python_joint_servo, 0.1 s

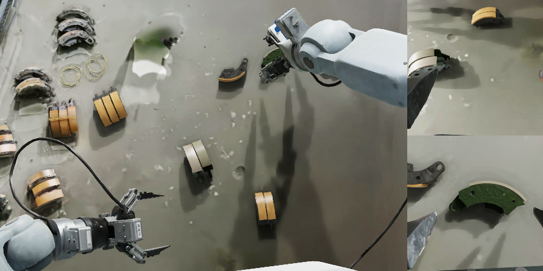R joints 0 56 -85 65 90 -28 6, 508 -202 35, 22 15 -96, 53 -85 -1, 101. L joints 65 -29 29 -97 -7 -19 24, 176 90 122, 6 -81 -58, -99 0 -10, 101. Camera 138 18 1331, 17 -2 -99, -13 -99 0
right.servo_j([-0.005, 0.982, -1.485, 1.136, 1.571, -0.483, 0.100])
right.gripper.move(0.101)
left.servo_j([1.140, -0.499, 0.514, -1.685, -0.115, -0.330, 0.417])
left.gripper.move(0.101)

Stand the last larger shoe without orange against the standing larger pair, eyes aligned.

right.servo_j([0.000, 0.984, -1.493, 1.134, 1.572, -0.481, 0.100])
left.servo_j([1.142, -0.490, 0.513, -1.681, -0.122, -0.337, 0.421])
